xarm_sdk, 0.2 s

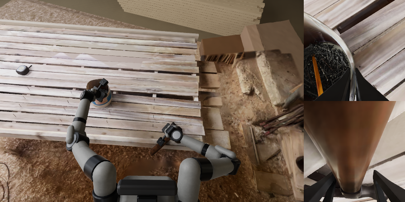R 404 -162 135, 20 -25 -95, 72 69 -3, 51. L 636 298 248, 46 -37 -81, -62 -78 0, 6. Camera -81 0 1303, 54 -2 -84, 0 -100 2
right.set_servo_cartesian([403.7, -162.4, 134.8, -178.0, 18.7, 134.3])
right.set_gripper_position(484)
left.set_servo_cartesian([636.5, 297.6, 247.8, 179.8, -36.0, -38.4])
left.set_gripper_position(59)

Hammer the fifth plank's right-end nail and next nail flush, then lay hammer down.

right.set_servo_cartesian([398.4, -157.0, 151.8, -177.9, 17.9, 134.8])
right.set_gripper_position(492)
left.set_gripper_position(0)
